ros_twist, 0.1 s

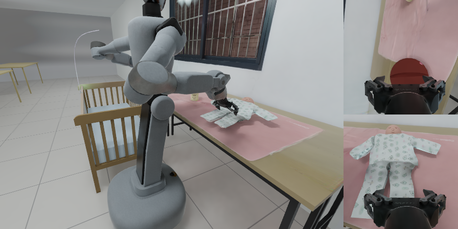R 327 -294 116, 66 24 -71, 28 -96 -6, 102. L 246 646 163, 79 11 -60, -57 -23 -79, 101. Camera -343 -915 451, 41 83 -38, 90 -44 0

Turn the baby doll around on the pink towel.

right_twist: {linear: {x: -0.004, y: 0.021, z: -0.023}, angular: {x: 0.00, y: 0.17, z: 0.02}}
right_gripper: {position: 0.102}
left_twist: {linear: {x: 0.000, y: 0.000, z: 0.000}, angular: {x: 0.00, y: 0.00, z: 0.00}}
left_gripper: {position: 0.102}
